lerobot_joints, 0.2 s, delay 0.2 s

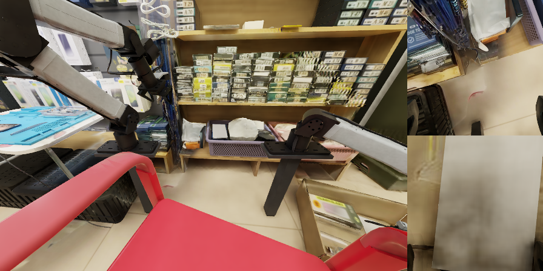R joints -124 195 135 -40 -25 -105, -167 -674 26, 44 -9 -89, -35 -93 -8, 97. L joints -19 51 40 -50 0 0, 209 227 510, 46 -16 -87, -33 -94 0, 98. Camera -393 12 669, 87 3 -50, 3 -100 -1
{"right_j1.pos": -123.7, "right_j2.pos": 195.3, "right_j3.pos": 134.8, "right_j4.pos": -40.0, "right_j5.pos": -24.6, "right_j6.pos": -104.7, "right_grip.pos": 99, "left_j1.pos": -18.8, "left_j2.pos": 50.6, "left_j3.pos": 40.0, "left_j4.pos": -50.3, "left_j5.pos": 0.2, "left_j6.pos": 0.4, "left_grip.pos": 99}

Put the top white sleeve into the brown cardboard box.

{"right_j1.pos": -124.3, "right_j2.pos": 171.9, "right_j3.pos": 111.3, "right_j4.pos": -37.9, "right_j5.pos": -24.5, "right_j6.pos": -104.9, "right_grip.pos": 100, "left_j1.pos": -18.8, "left_j2.pos": 50.6, "left_j3.pos": 40.0, "left_j4.pos": -50.3, "left_j5.pos": 0.2, "left_j6.pos": 0.4, "left_grip.pos": 100}
